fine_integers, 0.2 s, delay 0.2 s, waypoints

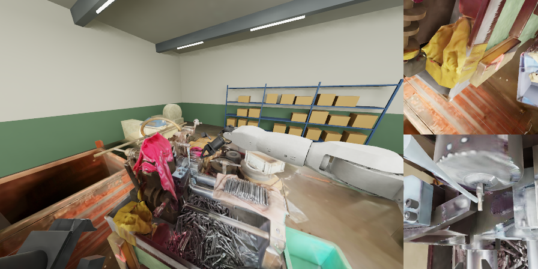R 709 55 142, -5 73 -68, 84 -34 -43, 11. L 271 314 164, 55 -1 -83, -83 0 -55, 89. Base. Camera 142 58 487, 94 0 -35, 0 -100 0
70868,5469,14220,-20594,-11503,-4438,1104,27137,31424,16377,-18851,18961,-5722,8922,0,0,0

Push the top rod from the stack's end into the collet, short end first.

done
